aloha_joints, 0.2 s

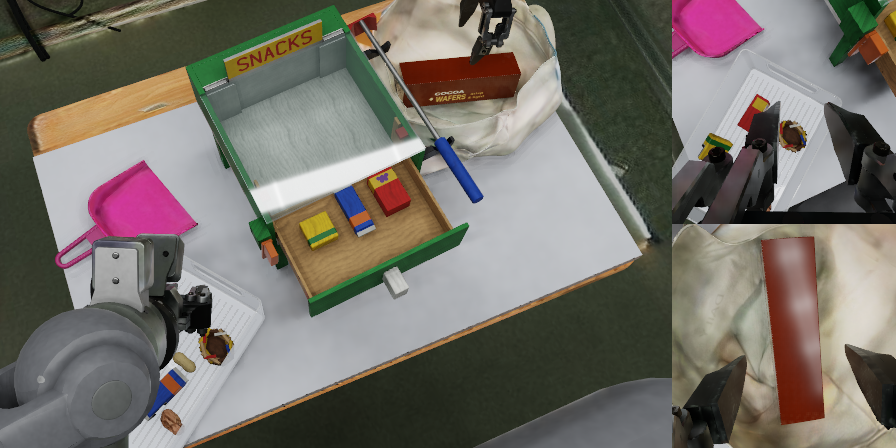R joints 43 54 -109 46 51 -8 -69, 626 -362 142, 0 15 -99, 98 -21 -3, 67. L joints -56 -34 92 -137 -136 23 -52, 389 114 221, 45 -21 -87, -41 -91 0, 30. Camera 107 48 979, 36 -14 -92, -37 -93 0
[-0.984, -0.588, 1.608, -2.388, -2.382, 0.396, -0.914, 0.34, 0.743, 0.945, -1.901, 0.797, 0.895, -0.140, -1.207, 0.76]

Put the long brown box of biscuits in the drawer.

[-0.984, -0.588, 1.608, -2.388, -2.382, 0.396, -0.914, 0.35, 0.726, 0.950, -1.895, 0.778, 0.912, -0.160, -1.208, 0.77]
